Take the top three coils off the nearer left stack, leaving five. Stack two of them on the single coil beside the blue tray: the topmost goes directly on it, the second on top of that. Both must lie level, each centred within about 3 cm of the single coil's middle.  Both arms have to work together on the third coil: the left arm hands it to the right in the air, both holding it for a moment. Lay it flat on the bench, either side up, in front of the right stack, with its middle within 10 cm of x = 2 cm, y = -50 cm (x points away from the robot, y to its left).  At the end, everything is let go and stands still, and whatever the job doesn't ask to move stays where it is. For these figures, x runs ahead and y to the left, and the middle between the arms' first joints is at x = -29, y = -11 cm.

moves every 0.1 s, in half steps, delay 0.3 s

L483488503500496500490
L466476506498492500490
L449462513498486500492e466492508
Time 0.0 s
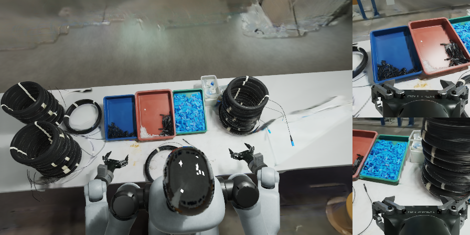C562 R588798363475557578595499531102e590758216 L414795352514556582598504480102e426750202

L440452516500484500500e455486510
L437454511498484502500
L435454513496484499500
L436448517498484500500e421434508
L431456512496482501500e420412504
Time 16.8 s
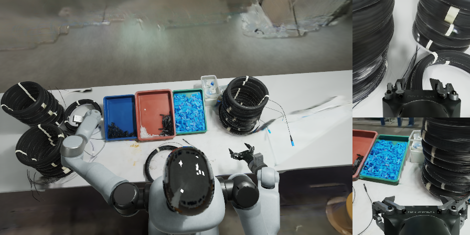C562 R588798363475557578595499531102e590758216 L319828406430570513499481598059e381720323

L503386505496500501500e481458472
L505388505492502499500e486464477
L501386504492500499500
L499384506494500501500
L499386504494500501500
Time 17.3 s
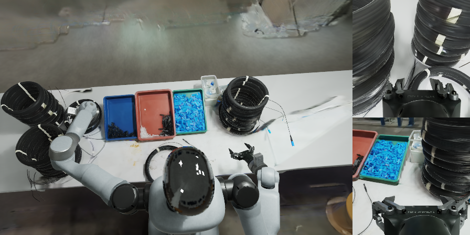C562 R588798363475557578595499531102e590758216 L318804405429570509499486599059e377710318

L498386500492500501500
L492388486492502501500
L489390474494504501500
L482416454496504501522
L480440444496506501522
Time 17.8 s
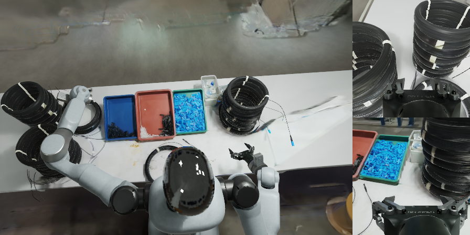C562 R588798363475557578595499531102e590758216 L319775405430571504500495600059e376701314

L481468438496508501515
L482480440500508500505
L484494440500508500500
L484496440500508500500
L485502438500508500500
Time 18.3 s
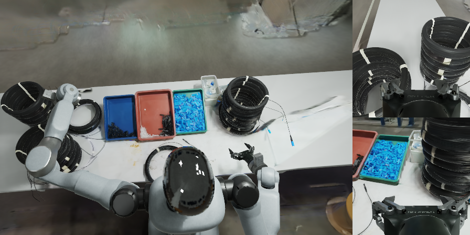C562 R588798363475557578595499531102e590758216 L313759392429570504505499600080e370698300

L483502438502508500500
L484502440502508498500
L486500443502508498500
L484498442502508500500
L482500442502508500500
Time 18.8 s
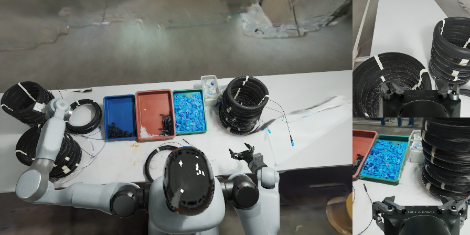C562 R588798363475557578595499531102e590758216 L308759375430571508511500599081e366705280

L482500442502508500500
L482500440502508500500
L482500440502508500500
L482500440502508498500
L482500440502508498500
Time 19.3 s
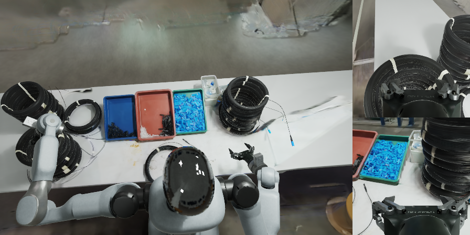C562 R588798363475557578595499531102e590758216 L303760359430571513519501598081e367717261

L478498439502506500500
L482500444502506500500
L484500452
L487500461502504500500e516484456
L494498479e508468467
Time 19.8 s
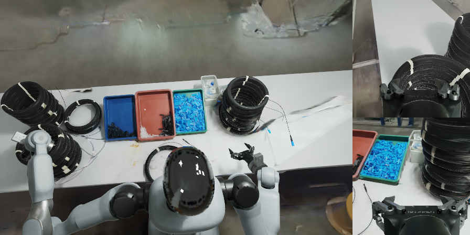C562 R588798363475557578595499531102e590758216 L298761343432571518526500597081e372726246

L494498479
L495500481500502502500
L492500476e509476473
L493500482e507466475
L495498485500502500500
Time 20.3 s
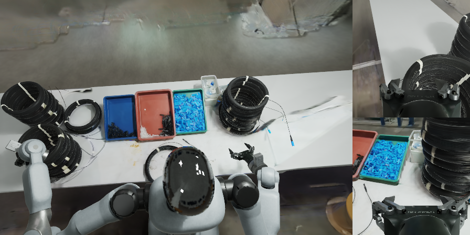C562 R588798363475557578595499531102e590758216 L295762336433571521529499596081e375725237

L495500485
L495498485e507476481
L495498485e506466481
L495498485
L497498493
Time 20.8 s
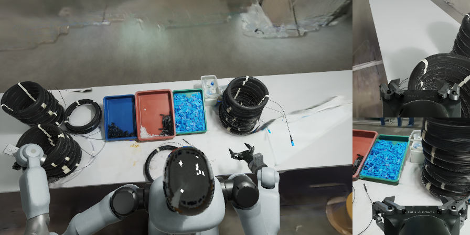C562 R588798363475557578595499531102e590758216 L294762332433571522530500595081e377721233

hold
hold
hold
L496514501502502500490
L494530501502502500490
L489546496500500500493
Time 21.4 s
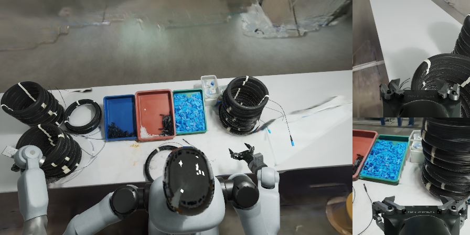C562 R588798363475557578595499531102e590758216 L293762330433571521530500595081e377717231

L488546498e498480502
L489542496e497480504
L494524499
L494518499
L494518501
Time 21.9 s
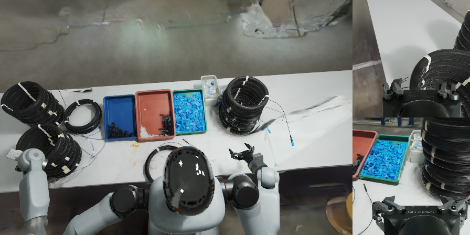C562 R588798363475557578595499531102e590758216 L292770331433570523531498595072e378715230

L494520499
L494516499
L494514499
L494512499
L496512501
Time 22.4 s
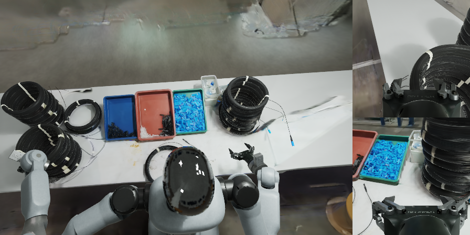C562 R588798363475557578595499531102e590758216 L291775331433571523531498595072e377714231

L496512501
L496510499
L496504497500500502460
L496500499500500502460
L498500500500500500460
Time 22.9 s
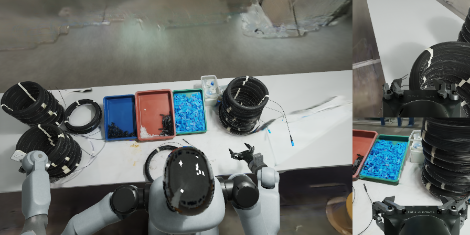C562 R588798363475557578595499531102e590758216 L290779332433571523531498595072e377714232

L500500500500500500460
L502500502500500500469
L502500502500500500470
L502500502500500500470
L502500502500500500470
